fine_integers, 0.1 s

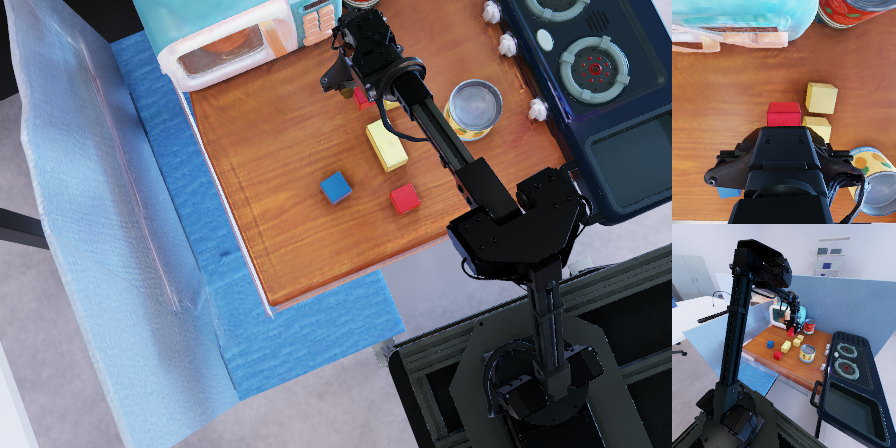R 399 67 70, -1 -1 -100, 7 -100 1, 29. Camera 149 188 956, 11 -4 -99, -34 -94 0
39873,6730,6980,31338,1069,-129,2853

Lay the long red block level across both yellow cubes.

40496,3920,7511,31432,372,87,1684
